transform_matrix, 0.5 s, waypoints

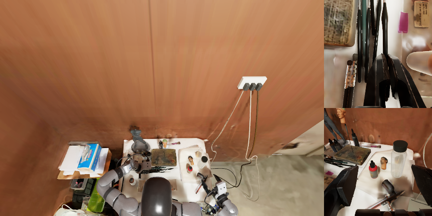R 171 -281 184, 90 37 -25, 37 -93 -6, 80. L 244 92 43, -2 -57 -82, -99 -9 8, 5. Camera -54 -10 1087, 65 1 -76, 1 -100 0
right matrix: 0.253 0.367 0.895 0.171 0.037 -0.928 0.370 -0.281 0.967 -0.060 -0.249 0.184; gripper: 0.080
left matrix: 0.121 -0.993 -0.017 0.244 -0.819 -0.090 -0.567 0.092 0.561 0.082 -0.824 0.043; gripper: 0.005

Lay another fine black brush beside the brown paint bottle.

right matrix: 0.252 0.368 0.895 0.171 0.038 -0.928 0.371 -0.281 0.967 -0.060 -0.248 0.184
left matrix: 0.480 -0.852 0.209 0.245 -0.682 -0.512 -0.523 0.188 0.552 0.109 -0.827 0.084; gripper: 0.000
